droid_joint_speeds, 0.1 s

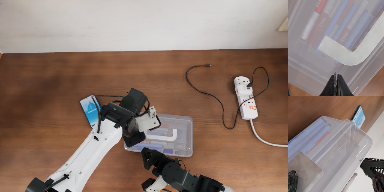R joints 61 69 26 8 16 -100, 199 31 122, 60 57 -56, 14 62 77, 84. L joints -28 92 73 -62 5 37, 273 89 140, 10 -16 -98, -91 -42 -2, 0. Camera 58 47 878, 45 1 -89, 0 -100 -2

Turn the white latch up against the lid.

[0.01, 0.00, 0.00, 0.00, 0.02, 0.00, 0.08, 0.00, -0.01, -0.02, 0.02, 0.00, 0.02, 1.00]
